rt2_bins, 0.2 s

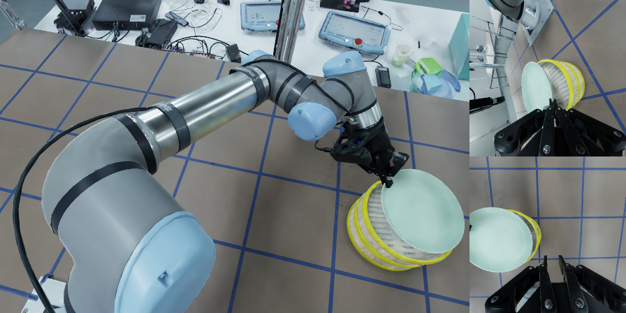R 431 -545 237, 0 -1 -100, 1 -100 1, 30. L 508 -307 187, -35 -60 -72, 35 62 -70, 3. Camera 154 -10 785, 49 11 -87, 23 -97 1

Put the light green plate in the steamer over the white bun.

0 128 128 128 128 128 128 168 128 129 128 128 128 128 255
